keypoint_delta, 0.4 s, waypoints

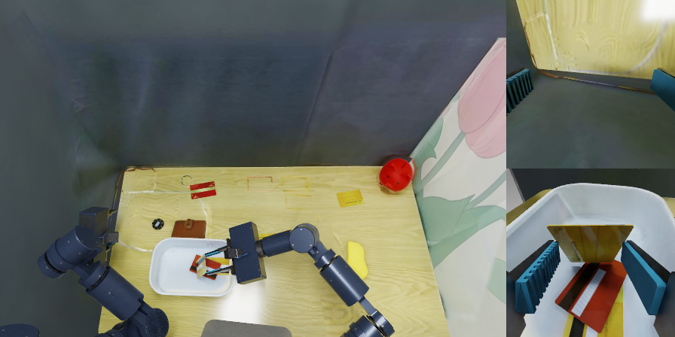R -105 1078 262, -90 40 -16, -18 -1 98, 47. L -400 1045 360, 4 83 56, -7 56 -83, 92. Camera 1152, 2 88 48, 100 -2 0

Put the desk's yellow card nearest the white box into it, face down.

R500504500493498543508499458 L500500500500500500500500500
